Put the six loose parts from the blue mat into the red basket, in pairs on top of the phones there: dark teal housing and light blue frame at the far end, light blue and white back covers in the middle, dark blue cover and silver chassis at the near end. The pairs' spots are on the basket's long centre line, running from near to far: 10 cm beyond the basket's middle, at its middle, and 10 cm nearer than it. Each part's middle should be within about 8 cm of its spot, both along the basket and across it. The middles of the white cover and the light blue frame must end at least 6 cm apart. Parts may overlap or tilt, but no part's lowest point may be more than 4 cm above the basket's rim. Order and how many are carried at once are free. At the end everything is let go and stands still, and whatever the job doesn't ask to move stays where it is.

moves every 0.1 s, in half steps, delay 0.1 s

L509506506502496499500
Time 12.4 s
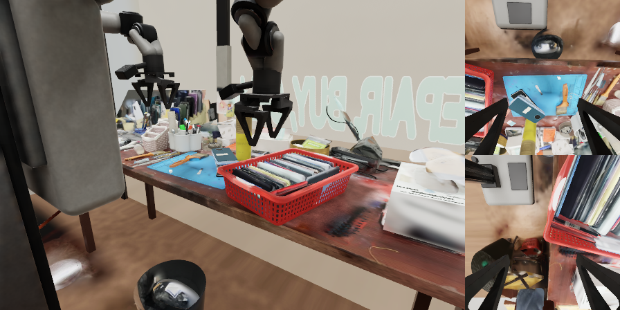C518 R516535382498600499558502581089e531447308 L443524439500600501418499557089e361460425

L517512513504492499500
L522516516504488499500
L519520516503488500500e515510507
L518522514503488500500e516502508
L524512520506488498500
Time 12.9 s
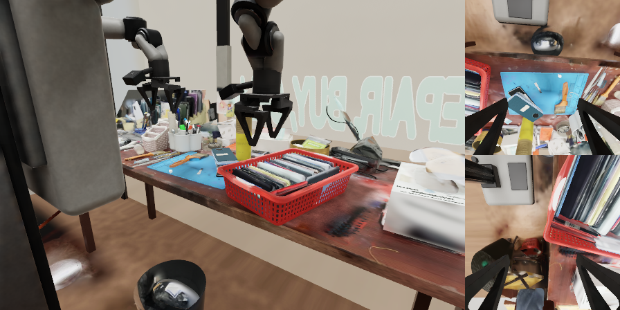C518 R516535382498600499558502581089e531447308 L447528441500600504415498552089e363464426

L528508525508488497500
L521518515504488499500
L519520516503488500500e517500507
L519522513503488500500e519494509
L520510518504490499500
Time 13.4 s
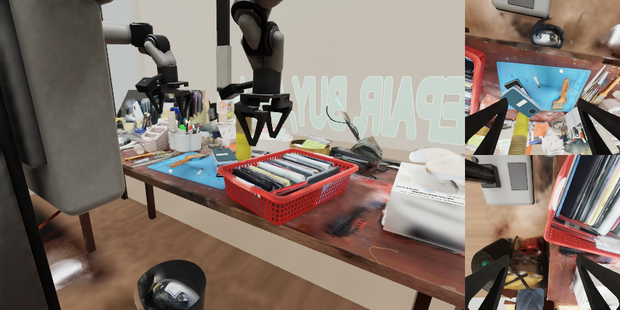C518 R516535382498600499558502581089e531447308 L452532445499600508410496544089e367467428

L525504521505490496500
L519516516503488498500
L518520514504488499500e517502507
L517522513504488502500e520498508
L523516518504488499500
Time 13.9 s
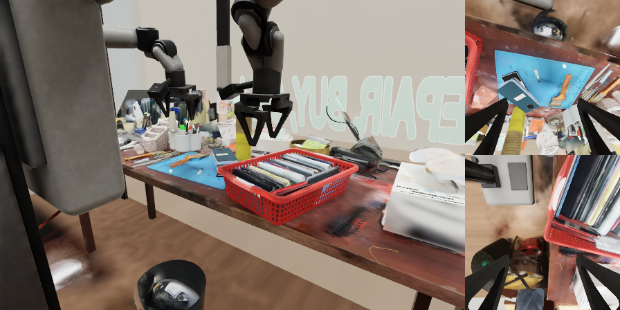C518 R516535382498600499558502581089e531447308 L457534448500599512407496537089e370469429

L528508525508488497500
L522516516504490499500
L518520514503488500500e519506506
L518520514503488500500e522500506
L522516516504490499500
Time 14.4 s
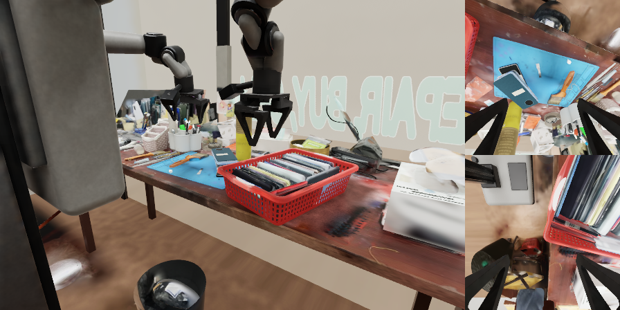C518 R516535382498600499558502581089e531447308 L463539452499599516404495528089e376472431

L528510522508488497500
L523516515506488498500
L519520513504488499500e521506505
L514522512503490500500e522500506
L518520514503490500500
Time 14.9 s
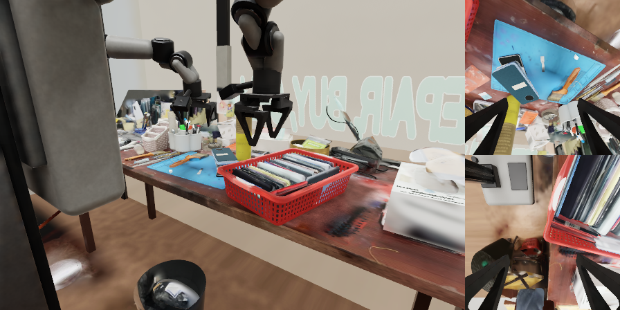C518 R516535382498600499558502581089e531447308 L468541456500598521402495520089e380474432

L525510521506488498500
L524516517504488499500
L518518514504488499500e525504504
L518520514504488499500e525500504
L521518515504490499500
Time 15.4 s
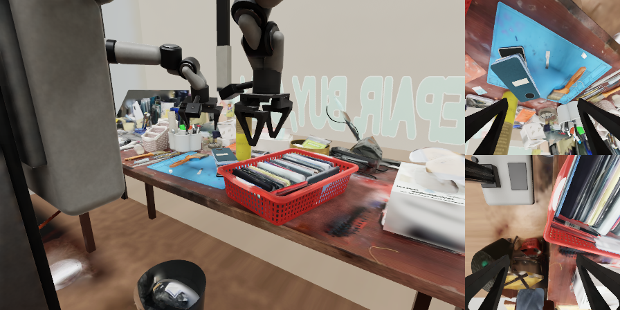C518 R516535382498600499558502581089e531447308 L474545460498597525401495510089e387477432

L524512520506490498500
L523516515506490498500
L519520513504488499500
L518522512503488500500e528502502
L515526511503490500500e528500502
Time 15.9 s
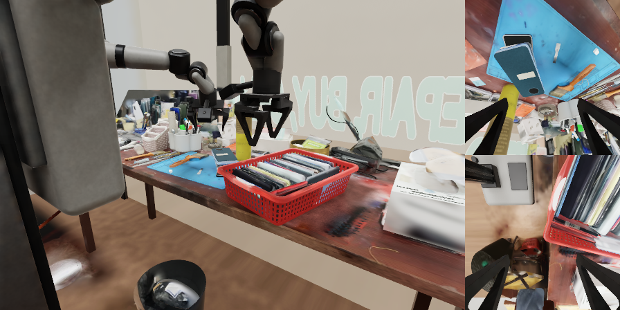C518 R516535382498600499558502581089e531447308 L480548465497596530400497501089e393480433

L517524513504490499500
L526514519508490497500
L523516515506490498500
L518522512503488498500
L515524511503488498500
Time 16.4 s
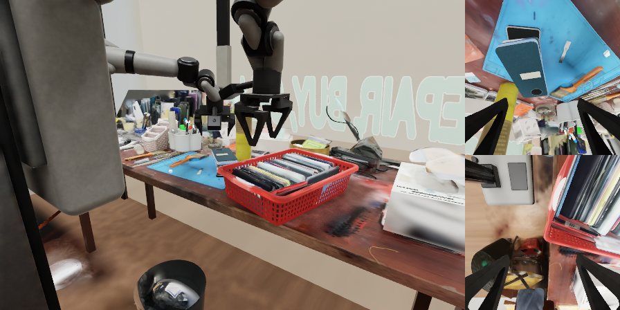C518 R516535382498600499558502581089e531447308 L484552468496594534400498494089e399482432

L514528509504488499500e528506497
L515528511504490499500e530502498
L517524510504492499500
L519516513505490496500
L517516510505492496500
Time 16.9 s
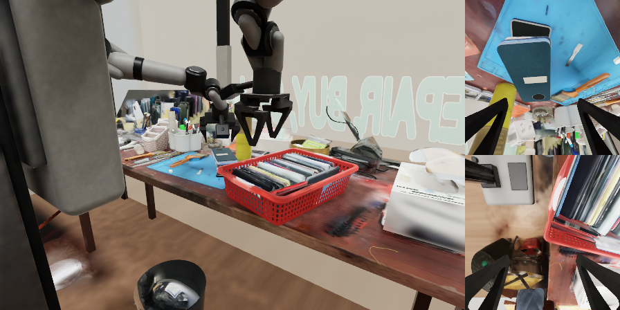C518 R516535382498600499558502581089e531447308 L488558471493593536401499485089e405485431

L510518507504494499500
L506520505502494499500
L504522502
L502520503
L502518506e513498498
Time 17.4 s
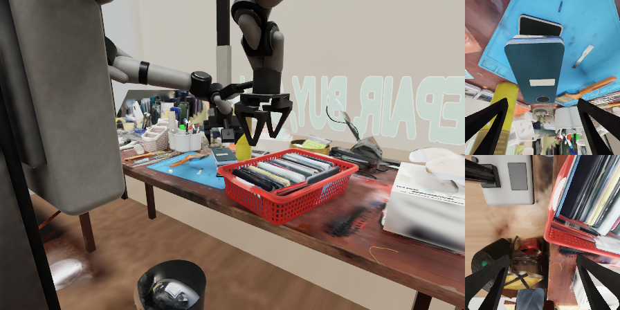C518 R516535382498600499558502581089e531447308 L490561472493592538402500482089e409487430

L502516506502496499500e512496499
L501516502
L506510501
L504510502
L500512503
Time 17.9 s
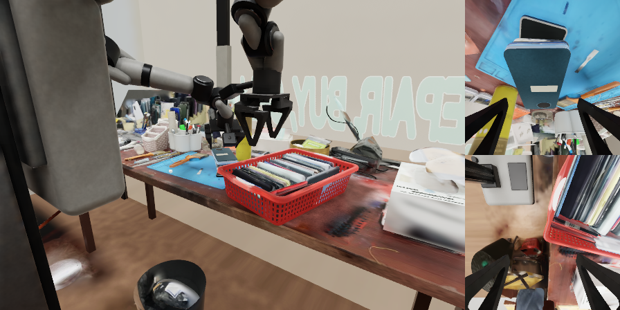C518 R516535382498600499558502581089e531447308 L491564472493592538402500480089e411487430

L501512502503498500500
L501514502
L501514502
L500516500
L498516501
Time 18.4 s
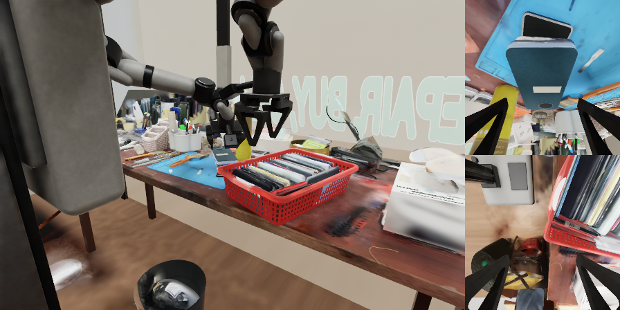C518 R516535382498600499558502581089e531447308 L492565473492592539402500480089e413488429

L501516502500498500500
L501516502
L500510500
L500506500
L500502503
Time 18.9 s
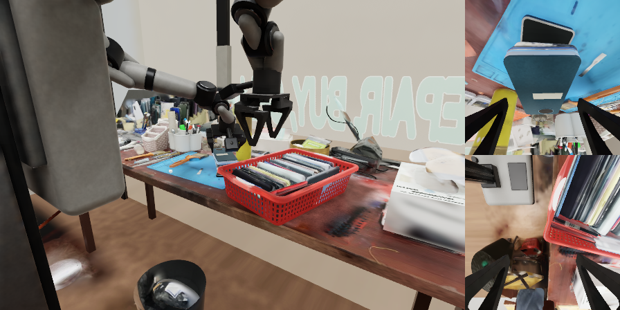C518 R516535382498600499558502581089e531447308 L492568473492592539402500479089e414489429

hold
L500502503
L500504503
L498504501
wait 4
L498506501
L498512501
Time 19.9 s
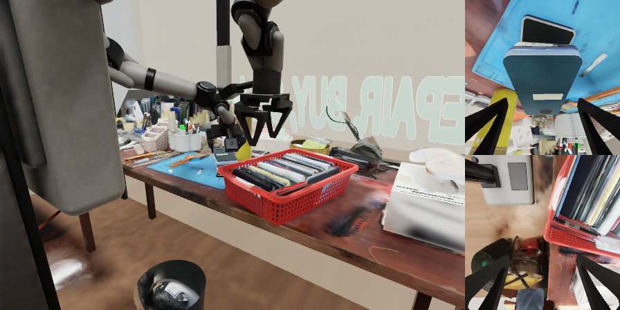C518 R516535382498600499558502581089e531447308 L492568473492592539402500479089e414489428

L498516501
L502516499
L503514498
L503514498
L502512499
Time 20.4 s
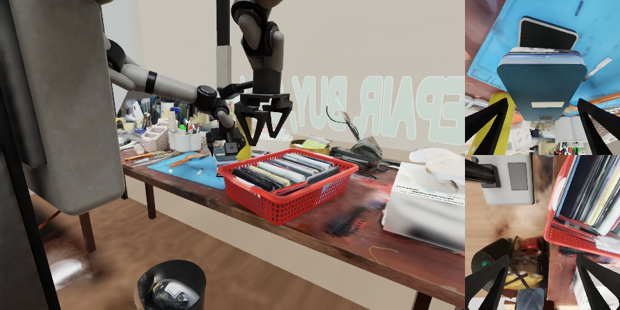C518 R516535382498600499558502581089e531447308 L492572474492592539402500479089e415491428

L502508499
L502502499500500500471
L502500499500500500471
L502500499500500500483
L502500499500500500489
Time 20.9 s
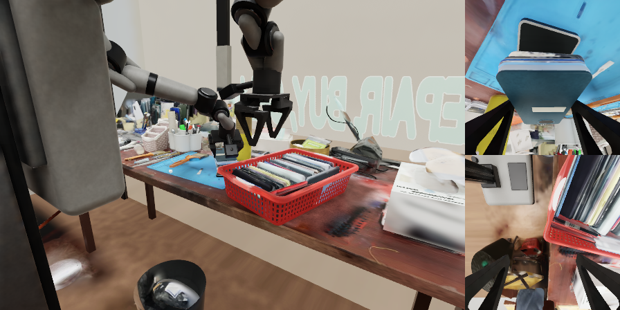C518 R516535382498600499558502581089e531447308 L492573474492592539402500479073e415491427

L502500499500500500489
L502500499500500500489
L500494500
L500488500
L502464496
L504442492
L501454502
L497480507
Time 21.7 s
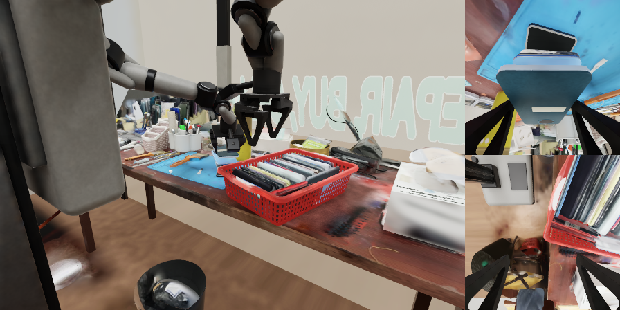C518 R516535382498600499558502581089e531447308 L494567472493592539402501479073e414490428

L493500500
L492502499
L490502500
L492502499
L493502500
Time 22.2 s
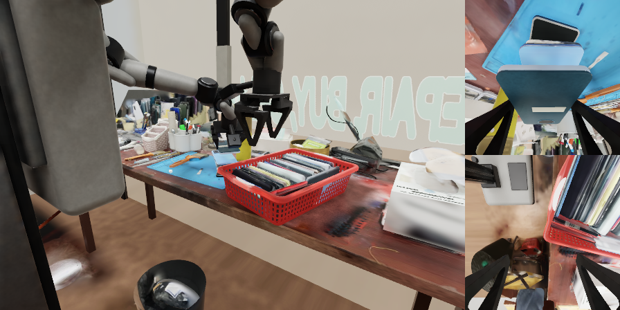C518 R516535382498600499558502581089e531447308 L494565473493592540402502479073e414488429

hold
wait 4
L518482487500510500490
L539464475500520500490
L545464473499522498490
L540470484500516497490
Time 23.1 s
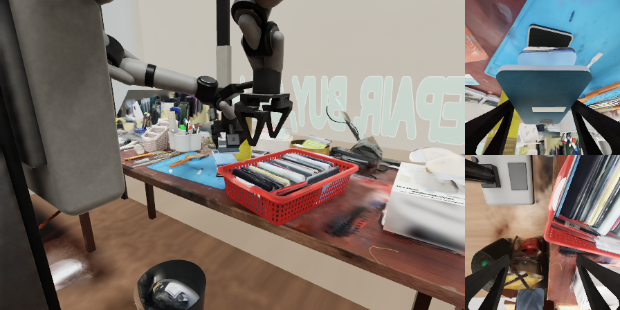C518 R516535382498600499558502581089e531447308 L495563470494592539401499485073e414487429

L534482483500514497490
L534486478500516500490
L536484479502516499490
L536482482500514497490
L529486486500512497490
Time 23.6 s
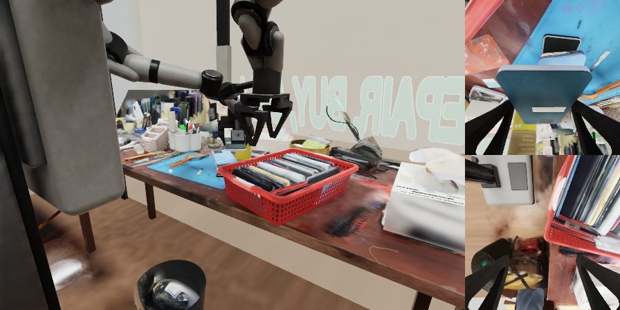C518 R516535382498600499558502581089e531447308 L502559466498592539400500495073e417486429

L529488486502514499490
L534490483502516499490
L539492482500516497490
L539492482500514497490
L537492483500514497490
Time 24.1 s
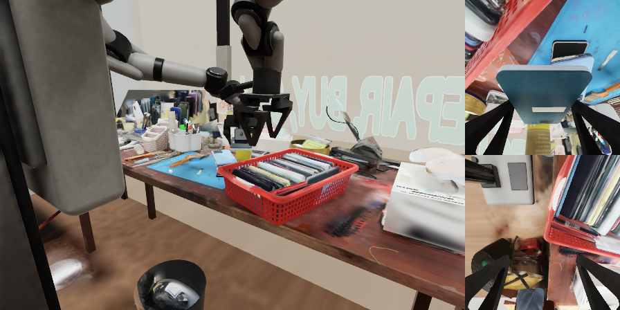C518 R516535382498600499558502581089e531447308 L508558461501592539400499506073e420485429

L537490483502516496490
L533490484502514496490
L531492485500514497490
L533494484500514497490
L537494483500516497490
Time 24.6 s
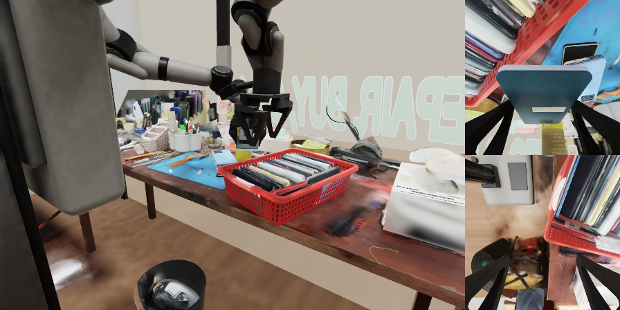C518 R516535382498600499558502581089e531447308 L514558458505592539401500515073e424485428

L539494479500516497490
L538494480500516497490
L538494480500516497490
L533494484500514497490
L534492483500512497490
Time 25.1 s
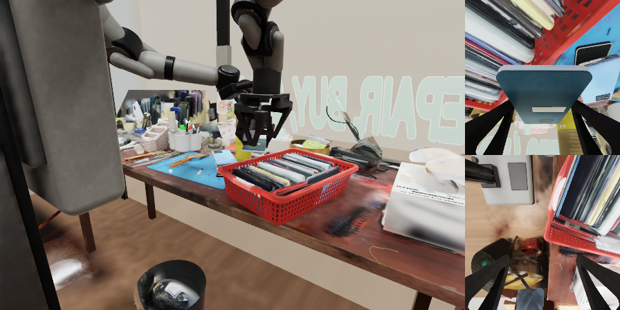C518 R516535382498600499558502581089e531447308 L520558454509592537403500525073e429484426

L534492483500514497490
L536494479500516497490
L538492480502516496490
L536494479500514497490
L536494479500516497490
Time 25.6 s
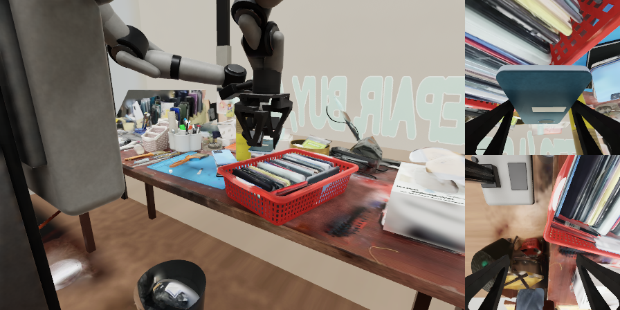C518 R516535382498600499558502581089e531447308 L526558451513592537406500533073e433483424

L533494481500514497490
L533492484500512497490
L533494481500514497490
L536494479500516497490
L538494478500516497490
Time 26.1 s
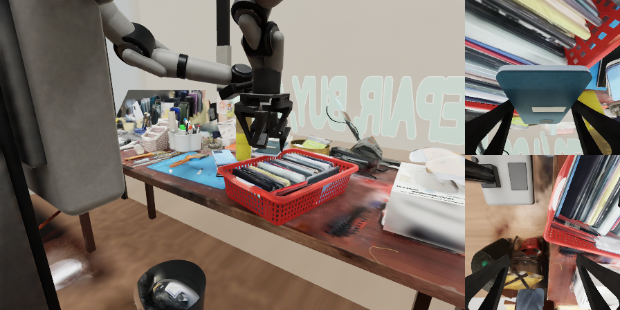C518 R516535382498600499558502581089e531447308 L531558447516592536409499542073e438482422

L538492478498514497490
L538492478498514497490
L534490485499512496490
L532496482500512497490
L530500483500512497490
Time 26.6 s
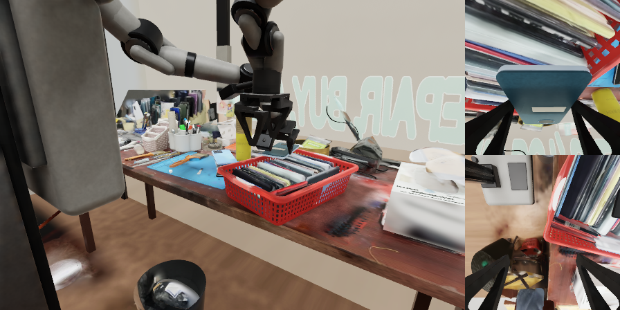C518 R516535382498600499558502581089e531447308 L538559442520592534414499552073e445481418

L529502482498512497490
L527500483498510497490
L524502485498508497490
L523502484498508497490
L522502482498508497490
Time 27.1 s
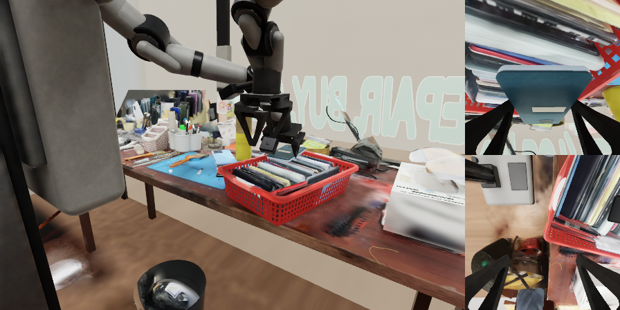C518 R516535382498600499558502581089e531447308 L542561441522591534418499557073e449479415

L520502483497508500490
L518500484497508500490
L517500483498508497490
L517498486498506497490
L510502490
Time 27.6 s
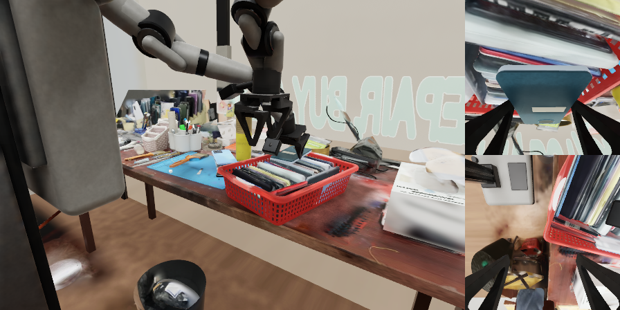C518 R516535382498600499558502581089e531447308 L545561439524591533421499561073e454478411

L507506490
L508508487
L507508490
L507508490
L509508489
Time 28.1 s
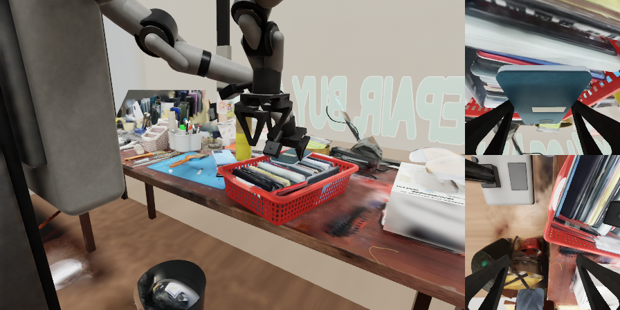C518 R516535382498600499558502581089e531447308 L545563439524591534420499561073e455478410

L508508487
L508508487
L508508487
L508506487
L507502485496504498514
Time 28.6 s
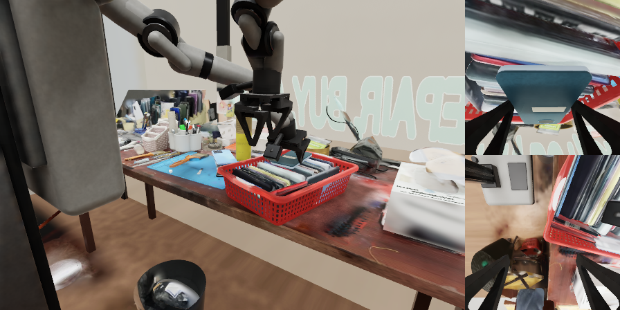C518 R516535382498600499558502581089e531447308 L545566439524591534420499560073e457478408

L506500488496502498513
L506498491496502498510
L505498494
L504498495
L502500496
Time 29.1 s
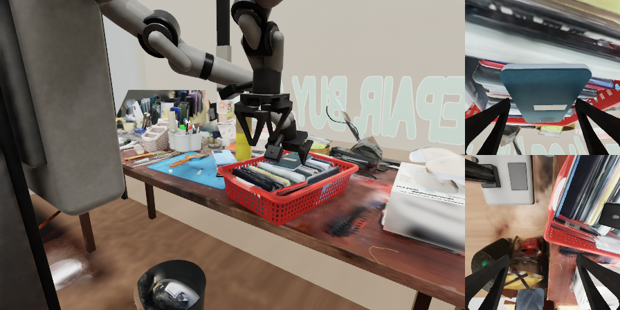C518 R516535382498600499558502581089e531447308 L546566438525591532421500561084e458478407

hold
hold
hold
hold
hold
L497480502500498500500
